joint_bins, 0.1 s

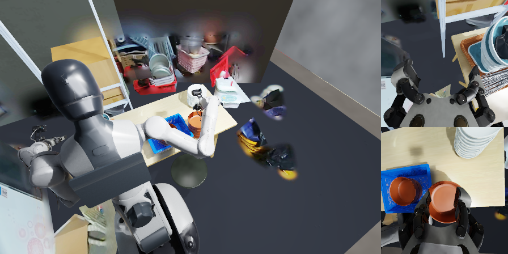R joints -132 -49 162 -100 -12 -29 71, 232 -629 251, 63 4 -78, -8 -99 -12, 57. L joints 84 -85 -117 -118 61 -34 -69, 453 342 238, 79 -22 -58, -26 -96 1, 121. Camera -562 -146 1254, 53 -28 -80, -47 -88 0

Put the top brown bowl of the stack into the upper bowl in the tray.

127 129 129 137 128 123 129 101 128 128 128 128 128 128 128 255
